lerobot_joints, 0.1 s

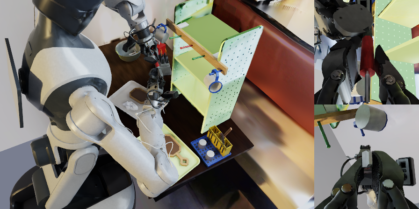R joints -45 -41 4 -112 106 -42 33, 359 -2 338, 55 67 50, -44 74 -51, 9. L joints -89 -94 71 -119 119 35 11, 356 21 382, 18 -45 -87, 88 46 -6, 15. Camera -40 -735 1077, 31 57 -76, 88 -47 0
{"right_j1.pos": -45.3, "right_j2.pos": -41.3, "right_j3.pos": 4.4, "right_j4.pos": -111.8, "right_j5.pos": 106.3, "right_j6.pos": -42.4, "right_j7.pos": 32.9, "right_grip.pos": 7, "left_j1.pos": -89.1, "left_j2.pos": -94.0, "left_j3.pos": 71.2, "left_j4.pos": -118.7, "left_j5.pos": 118.9, "left_j6.pos": 35.0, "left_j7.pos": 10.9, "left_grip.pos": 13}

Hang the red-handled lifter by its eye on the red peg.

{"right_j1.pos": -45.3, "right_j2.pos": -41.3, "right_j3.pos": 4.4, "right_j4.pos": -111.8, "right_j5.pos": 106.4, "right_j6.pos": -42.6, "right_j7.pos": 32.8, "right_grip.pos": 0, "left_j1.pos": -89.1, "left_j2.pos": -93.9, "left_j3.pos": 71.2, "left_j4.pos": -119.0, "left_j5.pos": 119.1, "left_j6.pos": 34.9, "left_j7.pos": 10.7, "left_grip.pos": 35}
